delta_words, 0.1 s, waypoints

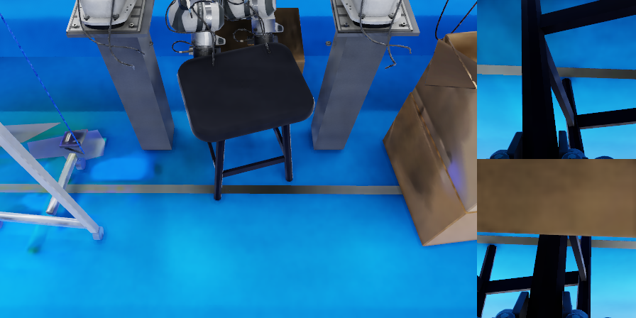R 95 1119 1025, 5 76 -65, 100 -2 5, 32. L -139 1114 956, -1 79 -62, 100 3 2, 33. Camera 1449, -1 86 51, 100 1 0

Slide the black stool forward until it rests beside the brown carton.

R left 3 up 3 away 2 tipnear 1 tipleft 1 close 32 L up 1 near 6 tipnear 2 cw 1 tipright 1 close 33
